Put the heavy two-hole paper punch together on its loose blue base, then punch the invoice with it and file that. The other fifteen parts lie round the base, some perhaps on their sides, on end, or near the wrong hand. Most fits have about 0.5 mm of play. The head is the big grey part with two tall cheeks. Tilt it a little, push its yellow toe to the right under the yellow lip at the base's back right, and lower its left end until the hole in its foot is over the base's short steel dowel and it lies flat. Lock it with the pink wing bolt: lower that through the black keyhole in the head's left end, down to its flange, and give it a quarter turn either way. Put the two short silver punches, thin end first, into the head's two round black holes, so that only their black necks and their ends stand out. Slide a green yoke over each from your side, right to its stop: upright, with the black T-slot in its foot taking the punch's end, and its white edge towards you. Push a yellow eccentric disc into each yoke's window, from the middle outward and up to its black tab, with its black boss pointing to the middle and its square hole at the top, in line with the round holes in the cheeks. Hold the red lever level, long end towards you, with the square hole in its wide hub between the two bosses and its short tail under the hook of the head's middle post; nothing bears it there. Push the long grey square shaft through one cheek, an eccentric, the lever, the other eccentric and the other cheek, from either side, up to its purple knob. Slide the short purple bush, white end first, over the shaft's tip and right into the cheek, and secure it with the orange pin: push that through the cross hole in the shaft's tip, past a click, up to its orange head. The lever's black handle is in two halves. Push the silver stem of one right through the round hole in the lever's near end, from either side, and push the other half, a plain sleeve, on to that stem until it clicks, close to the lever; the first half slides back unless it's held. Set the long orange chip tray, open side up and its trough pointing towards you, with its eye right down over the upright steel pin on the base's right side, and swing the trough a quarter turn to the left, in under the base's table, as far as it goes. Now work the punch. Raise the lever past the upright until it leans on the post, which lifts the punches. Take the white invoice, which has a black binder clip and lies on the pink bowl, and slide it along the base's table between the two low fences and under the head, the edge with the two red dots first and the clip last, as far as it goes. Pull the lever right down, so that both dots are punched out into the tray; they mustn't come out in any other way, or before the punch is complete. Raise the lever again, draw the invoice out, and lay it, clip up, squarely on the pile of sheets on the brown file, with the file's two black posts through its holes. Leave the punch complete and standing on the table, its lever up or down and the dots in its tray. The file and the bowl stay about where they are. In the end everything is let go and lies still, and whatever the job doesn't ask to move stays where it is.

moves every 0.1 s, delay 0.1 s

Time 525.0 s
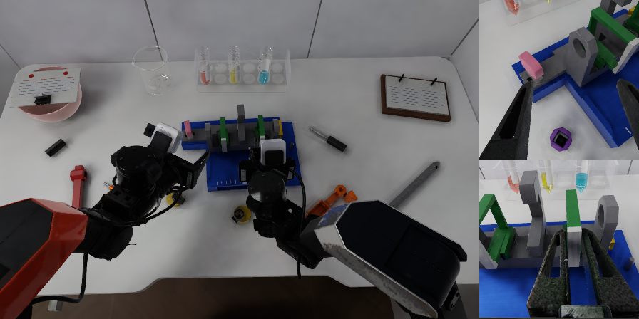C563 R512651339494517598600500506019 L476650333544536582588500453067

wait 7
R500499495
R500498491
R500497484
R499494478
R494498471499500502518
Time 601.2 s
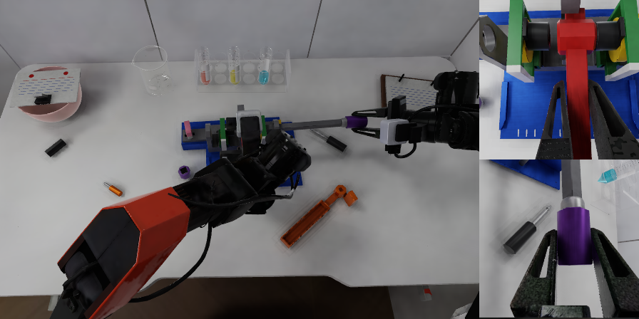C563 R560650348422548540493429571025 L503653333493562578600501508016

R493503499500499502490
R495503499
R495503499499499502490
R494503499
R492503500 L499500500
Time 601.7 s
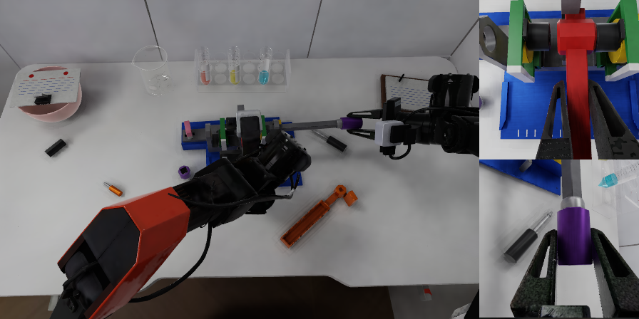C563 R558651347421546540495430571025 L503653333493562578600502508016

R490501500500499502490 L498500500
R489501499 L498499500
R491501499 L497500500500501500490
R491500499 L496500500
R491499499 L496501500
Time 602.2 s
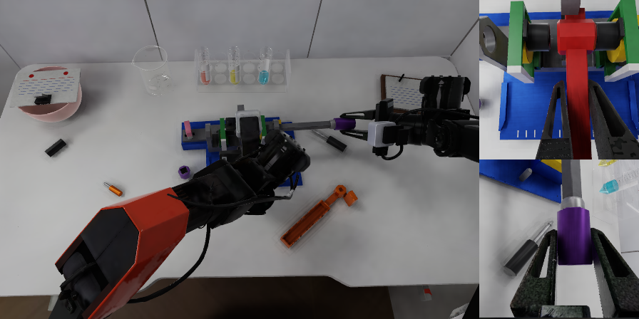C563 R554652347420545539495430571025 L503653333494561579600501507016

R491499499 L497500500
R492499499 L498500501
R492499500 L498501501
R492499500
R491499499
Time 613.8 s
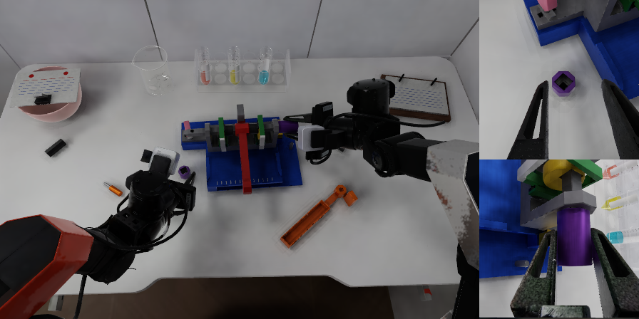C563 R525652346423547542495429571025 L470661324525550583596500471041

R498500500 L495510500499501501500
R498500500 L496509499
R498500500 L497506500
R498500500 L499503500
R498500500
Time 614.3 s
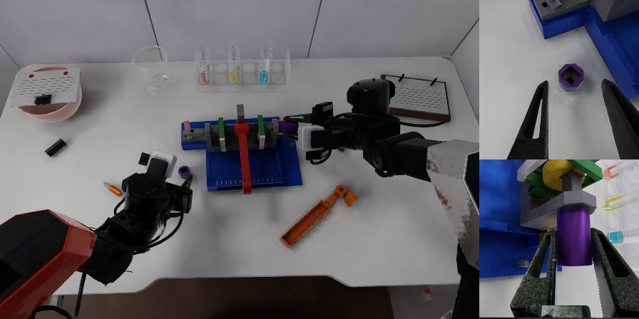C563 R525652346423547542495429571025 L469664323526550582596500470041

R498500500
R498500500
R498500500
R498500500
R498500500
R498500500 L500503503
R498500500 L501505506
R498499500 L502510508
R498499500 L502512509500499500500
R498500500 L502513508
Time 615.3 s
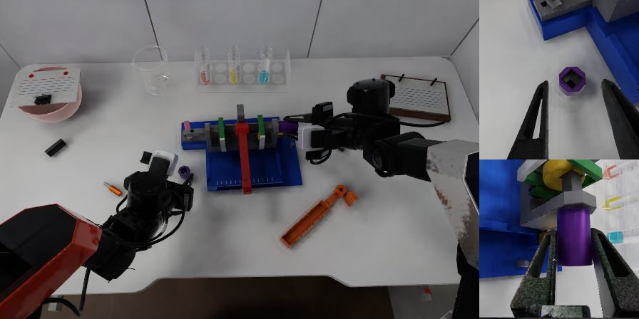C563 R525652346423547542495429571025 L469666326526550583596500470041

R498500500 L501510506
R498500500 L501508505
R498500500 L501507505
L501507505
R498500500 L501507505
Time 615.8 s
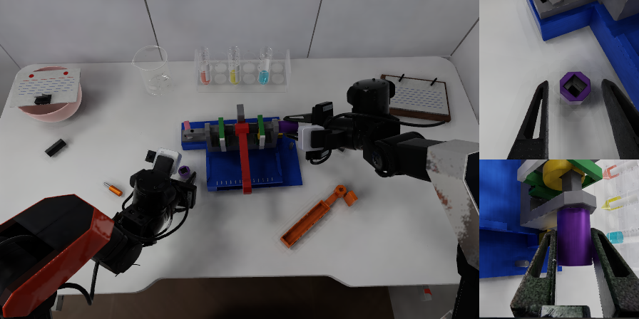C563 R525652346423547542495429571025 L470670328525551582596500471041

R498500500 L501506504
R498500500 L501505504
R498500500 L500503502500500500473
R498500500 L500501501500500500473
L500500501501500500484
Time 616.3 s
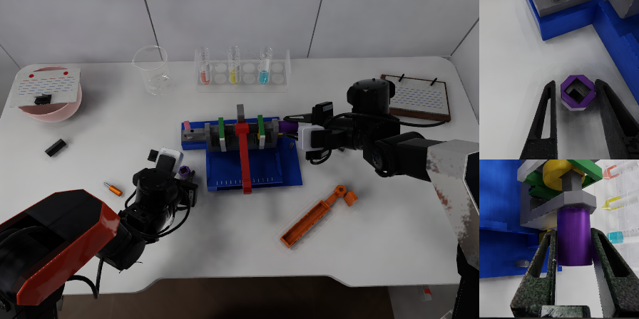C563 R525652346423547542495429571025 L470672329525551582596500471025

R498500500 L500500500501500500490
R498500500 L500500500500499500490
R498500500 L500500500500499500490
R498500500
hold
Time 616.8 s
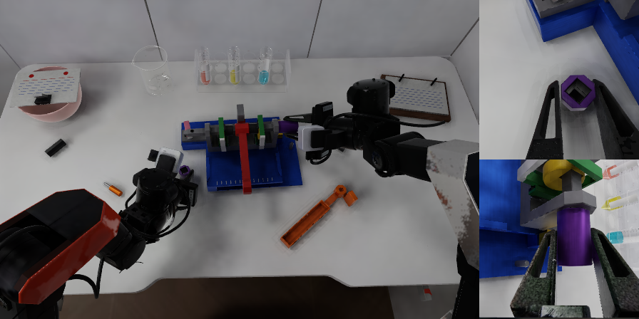C563 R525652346423547542495429571025 L470672330525550583596500471025

R498500500
hold
R498499500
R498500500
R498500500
R498500500
R498500500 L500493500
R498500500 L500486500
R498500500 L499481498498497496490
R498500500 L499476498498495491490
R498500500 L499478496496494488490
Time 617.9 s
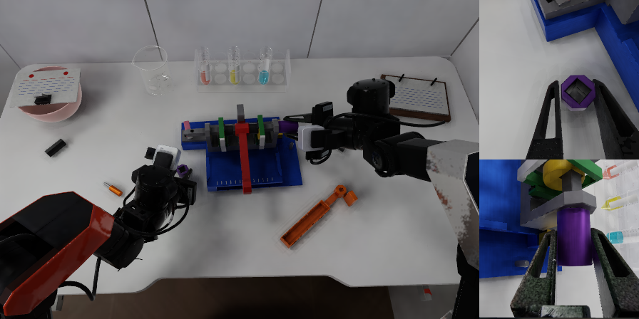C563 R525652346423547542495429571025 L469668329523553582597494476025

R498500500 L498482495495493486490
R498500500 L498485494494492486490
R498500500 L498487494493492486490
R498500500 L498487495493492486490
R498500500 L497486497494492486490
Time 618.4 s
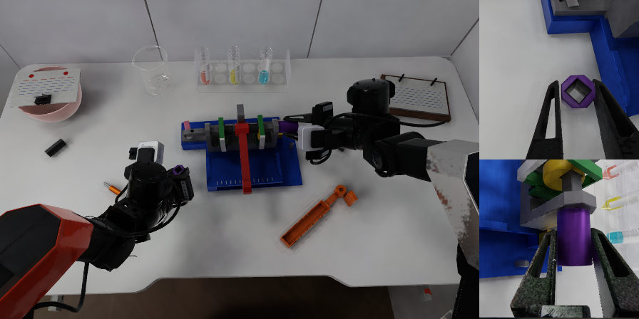C563 R525652346423547542495429571025 L469664325525557578595468493025

R498500500 L496487498494492486490
R498500500 L496488499494492486490
L495489500493492486490
R498500500 L495489500493492486490
R498500500 L495489502493491486490
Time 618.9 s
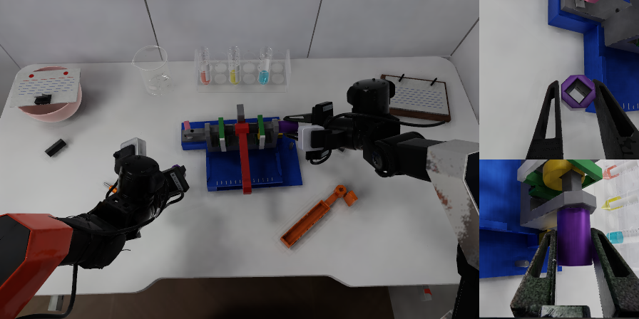C563 R525652346423547542495429571025 L468660324528560575583446512025

R498500500 L495490503493491486490
R498500500 L496490505493491486490
R498500500 L495491505493491486490
R498500500 L495493507493492487490
R498500500 L494494508493492487490
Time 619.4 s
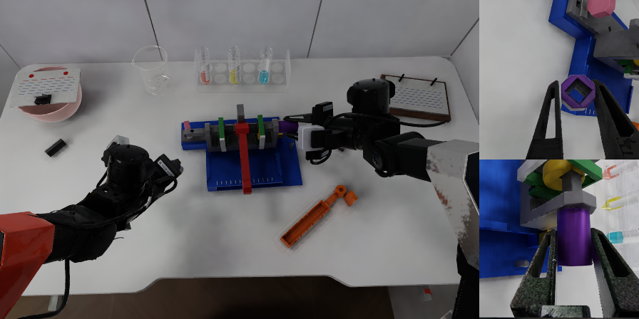C563 R525652346423547542495429570025 L467657325532562572564430531025

L494495510493491486490
R498500500 L494496510492491486490
R498500500 L494496512492491487490
R498500500 L494497513492491487490
R498500500 L494498514492491487490
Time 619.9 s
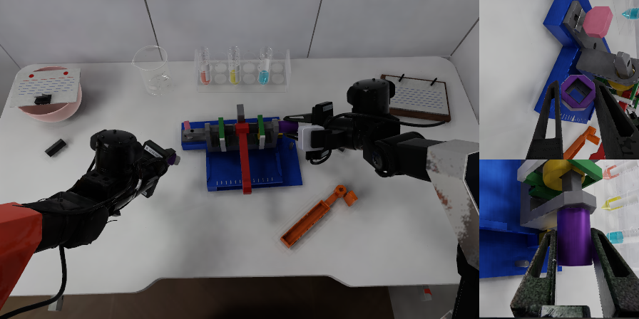C563 R525652346423547542495429570025 L465654330537561570538422549025

R498500500 L494499514491491487490
R498500500 L494499516491491487490
R498500500 L494499517492491487490
R498500500 L494500517492491487490
L494501515492492488490
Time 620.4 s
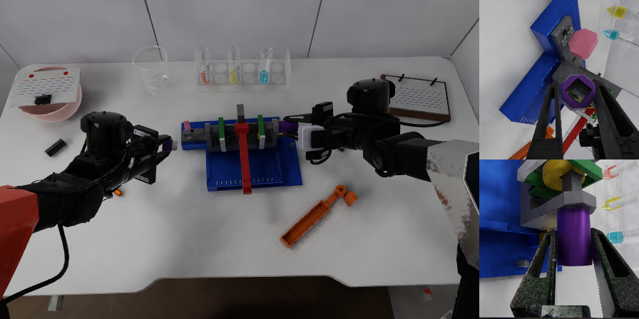C563 R525652346423547542495429570025 L464652336542561567510423563025

R498500500 L495502511495495492490
R498500500 L497502509496496495490
R498500500 L500501508496496495490
L502500508496497494490
R498500500 L504501504498498497490
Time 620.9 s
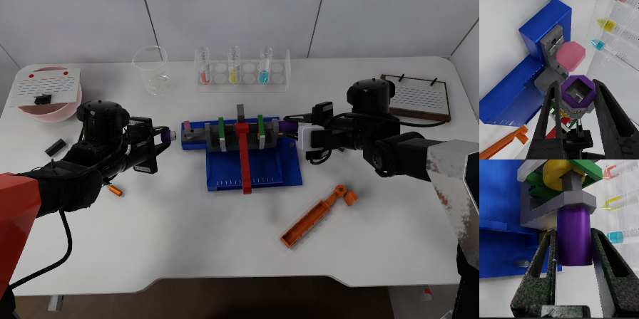C563 R525652346423547542495429570025 L464652341545560567495427568025

R498500500 L505502502
R498500500 L506501501
L506500500
L503500500
R498500500 L502501499
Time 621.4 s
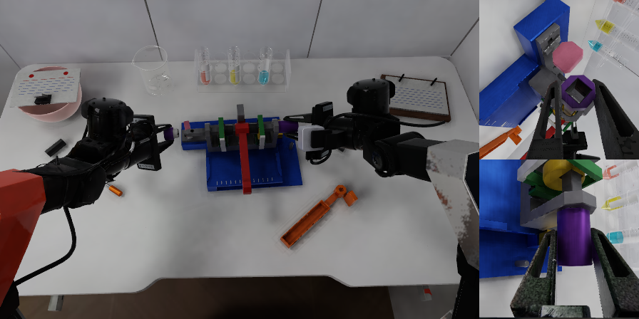C563 R525652346423547542495429570025 L465652342544560567494428569025

R498500500
R498500500
R498500500
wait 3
R498500500
L500499499
R499500500 L501499499502499501490
L504499499
L507500499
L508500499
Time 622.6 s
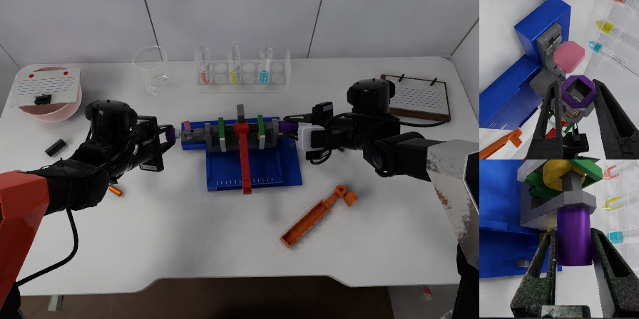C563 R525652346423547542495429570025 L466653341543560568494427568025

L508500500
L508500500
L508499501
L508499501
L509500500
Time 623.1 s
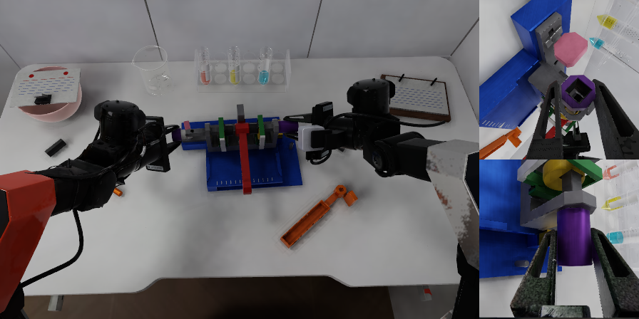C563 R525652346423547542495429570025 L469652342543559568494426568025

L509500500
L509501500
L508501500
L508501500
L508501500
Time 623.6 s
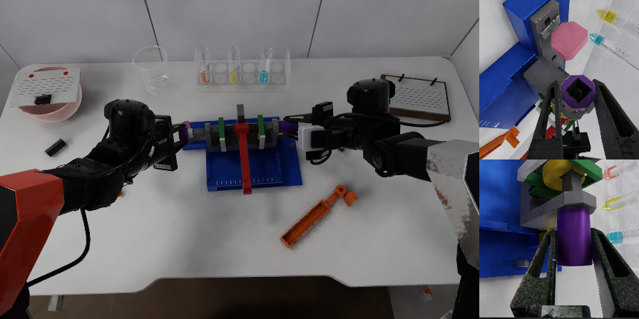C563 R525652346423547542495429570025 L473652342543559568494426567025

L509501500
L509501500
L509501500
L510501500
L513501499
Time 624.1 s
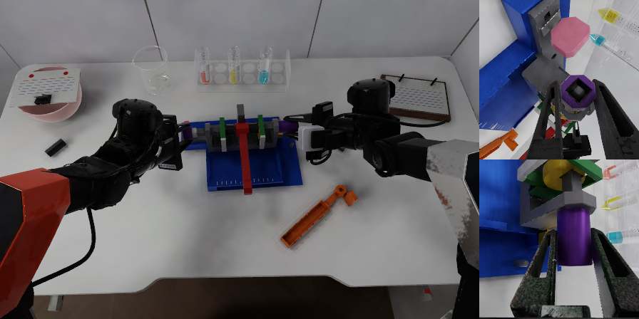C563 R525652346423547543495429570025 L474652342540560569494427568025

L515501499
L516501498500503499490
L516501499
L513501499
R497500500 L510501499
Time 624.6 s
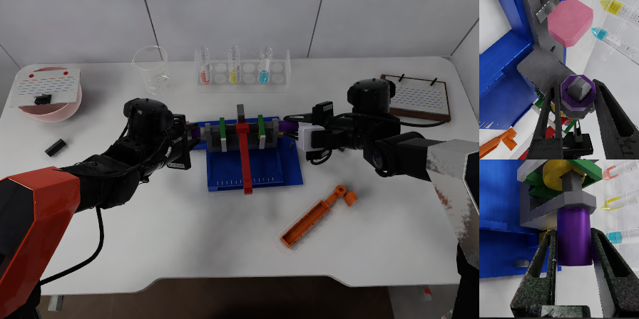C563 R525652346423547542495429570025 L479652343542559568494426567025

R496500500 L509501499
R494500500 L511501499
R493500500 L511501499
R492499500 L509501499
R491499499 L510501499
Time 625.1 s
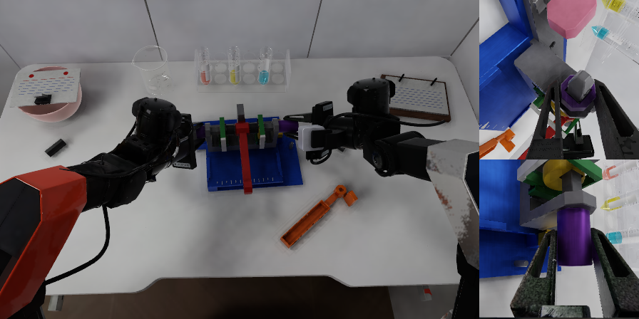C563 R525652346423547542495429570025 L481652343540560569494426567025

R491499499 L510502498
R491499499 L510502497
R492500499 L510502497499503499490
R492499498 L510502497500503499490
R492499499 L511502497500503499490
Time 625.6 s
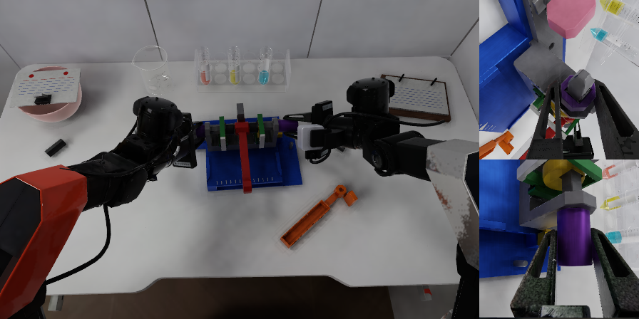C563 R525652346423547543495429570025 L481652343540560569494426567025

R492500499 L510502497500503498490
R492499499 L510502497500503498490
R492499499 L510502497499503499490
R492499498 L510502497499503499490
R492500498 L510502497499503499490
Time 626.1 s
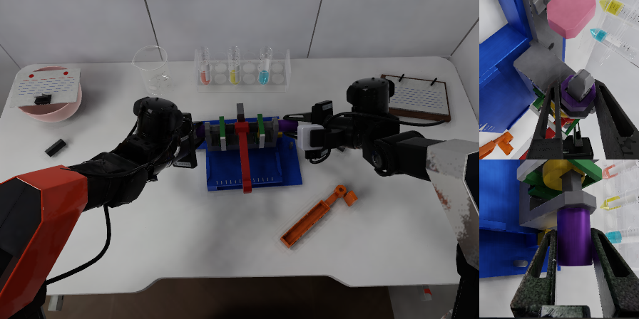C563 R525652346423547543495429570025 L481652343539560569493427567025

R492499498 L510502497500503499490
R492499499 L510502497500504499490
R494499499500500500514 L508501498500503499514
R496500499500500500511 L505501499500501499511
R500500500501500500507 L500500500500500500507
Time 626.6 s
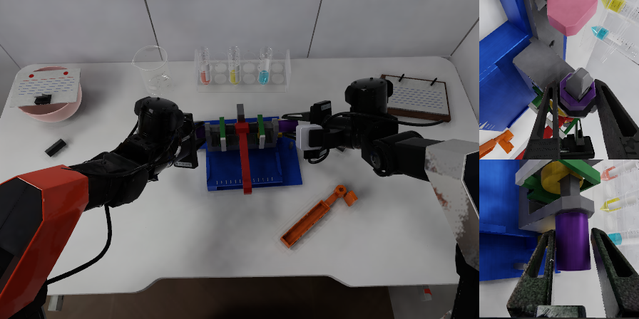C563 R522651346422546542495428569035 L482652343540560569494426567035

R508504501 L497499500501499500500
R508505501 L497499501
R508505501498502499500 L498499500
R507505501498502498500
R507505501498502498500
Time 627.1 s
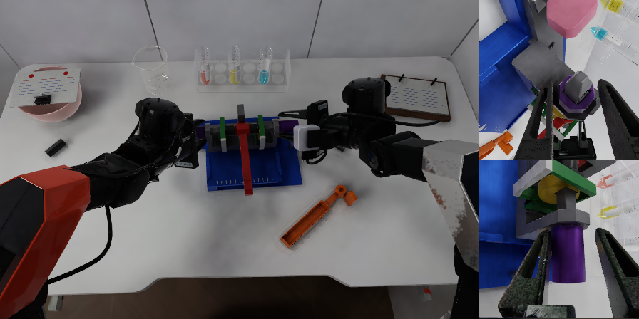C563 R522650346421546542494428569035 L482653343540560570493426567035

R507505501 L498499501
R507505501 L499499501
R506505501
R503503500
R501502500
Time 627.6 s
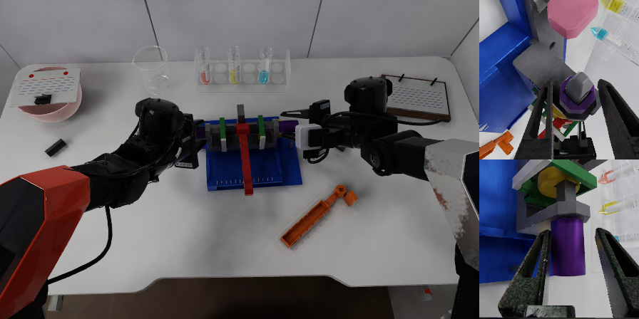C563 R523651346422547542495428569035 L482652343540560570493426567035

R501502499
hold
R502500497 L497497497
R503499496 L495494493
R508495492 L492489488
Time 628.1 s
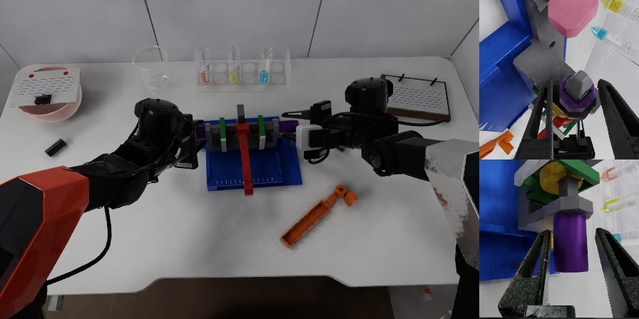C563 R524651346423547543495429570035 L481652342540560570493426567035

R513491490 L489484485
R515489489499500502500 L488485486502502504493
R515488490497501503500 L488488490504504509493
R512492494491502506500 L490493494504507512500
R508493498487503508500 L491497495504508514500
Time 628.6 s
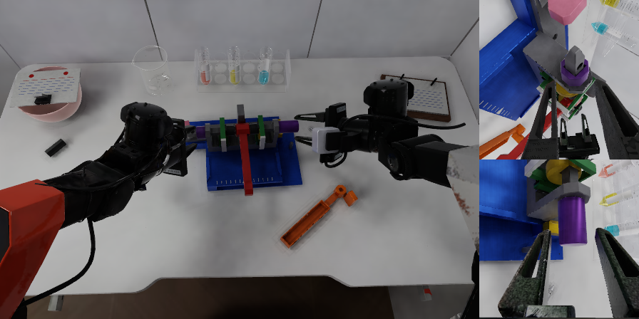C563 R531648341421547540498433574035 L477648336538562569507424565029

R506494501486503509500 L491499497504509515500
R505494501485503510500 L491499497504509515500
R505496501484503510500 L490500498504509515500
R505496501485503509500 L490500497503509515500
R505496502485503509500 L491500497503509514500
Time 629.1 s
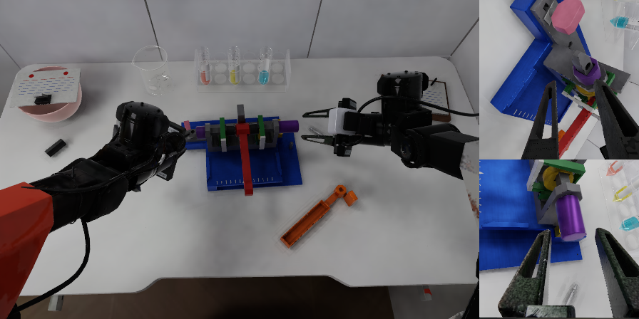C563 R533645341416544532511455589035 L473649334532568566538427556029

R505496501485503510500 L491500497503510514500
R506496501485503510500 L491501497502510515500
R506496501484502509500 L490501498502509515500
R505495501484502509500 L491501498502510514500
R505495502485503510500 L491501497502511514500
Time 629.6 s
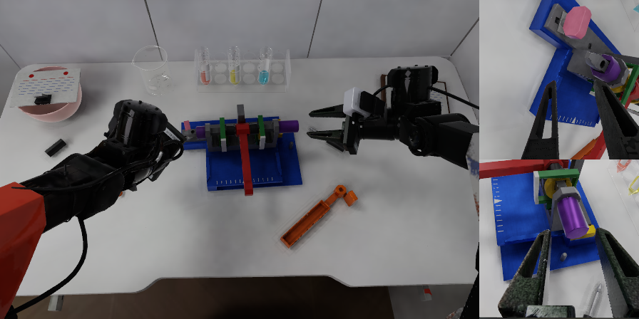C563 R536642341411538524520484597035 L469649332526573563566439543029

R504497501488503508500 L490501497502511514500
R503499501491502505500 L490501497501510514500
R501499500495500503500 L490501497501510514500
L491501498501511514500
L491502498500512514500
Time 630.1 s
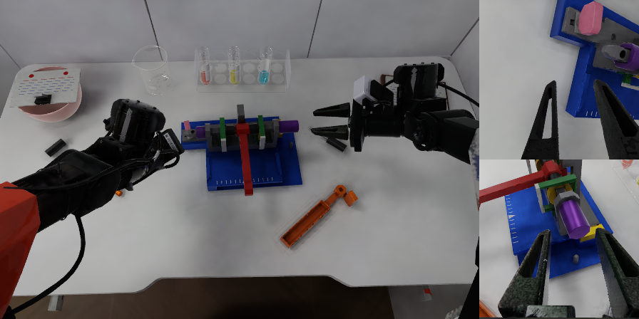C563 R537641341409534522523499597035 L465650330519578560587458526029

L491503498500512513500
L491504497500511513500
L490504497499511514500
L491504497499512514500
L491503498499512513500
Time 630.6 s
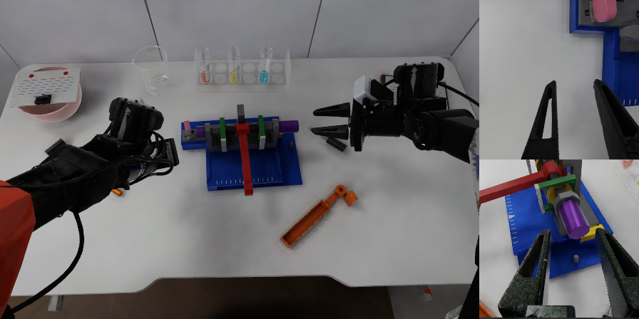C563 R537641341409534522523499597035 L461651328513582556598481504029

L490505497498512513500
L490504498499512513500
L491505498498513512500
L491505497498513512500
L490505497498512512500
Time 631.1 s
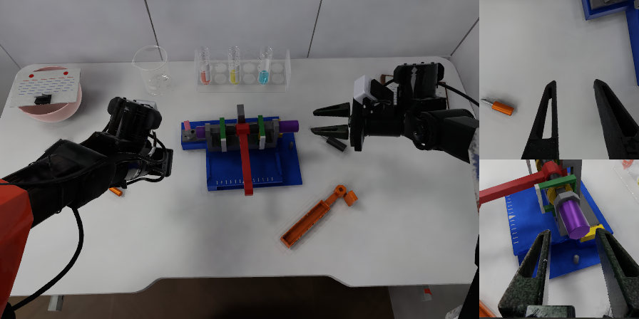C563 R537641341408534522523499597035 L457652327508585552598503480029

L490505497497513513500
L491505497497513513500
L491505498497513512500
L491505497497513511500
L491505498497513511500
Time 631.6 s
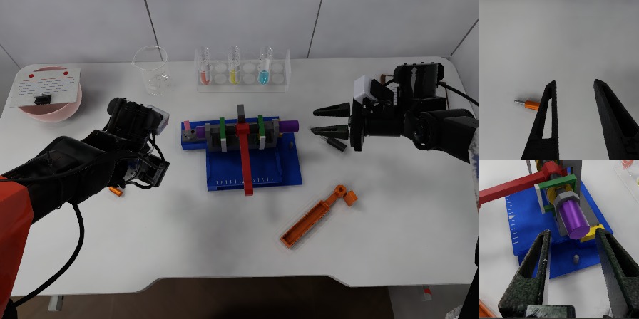C563 R537641341408534522523499597035 L453654325501588547587522456029

L490505497496513512500
L491506497496514512500
L491506497496514511500
L491506497495513511500
L490506497495513511500
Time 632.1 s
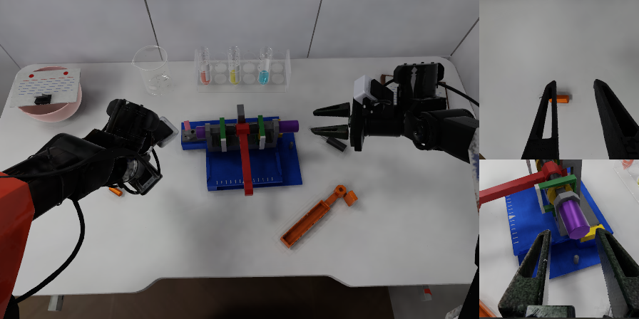C563 R537641341408534522523499597035 L449655323495591541567534434029

L491506498495514510500
L491506498495514510500
L491506498495514510500
L491506497495514510500
L491507497494514510500
